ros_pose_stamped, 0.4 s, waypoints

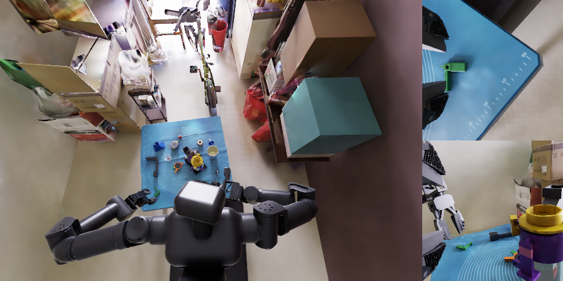R 204 70 261, 23 92 -33, -16 -29 -94, 62. L 154 384 63, 20 -20 -96, 72 70 0, 41. Camera 74 -34 1341, 35 0 -94, -2 -100 -1
right_pose: {position: {x: 0.2039, y: 0.0701, z: 0.2610}, orientation: {x: -0.803, y: 0.135, z: -0.047, w: 0.579}}
right_gripper: {position: 0.0620}
left_pose: {position: {x: 0.1540, y: 0.3836, z: 0.0634}, orientation: {x: 0.387, y: 0.911, z: -0.055, w: 0.134}}
left_gripper: {position: 0.0415}

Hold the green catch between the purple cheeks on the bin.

right_pose: {position: {x: 0.2045, y: 0.0703, z: 0.2610}, orientation: {x: -0.803, y: 0.134, z: -0.047, w: 0.579}}
right_gripper: {position: 0.0635}
left_pose: {position: {x: 0.1540, y: 0.3836, z: 0.0594}, orientation: {x: 0.387, y: 0.910, z: -0.055, w: 0.136}}
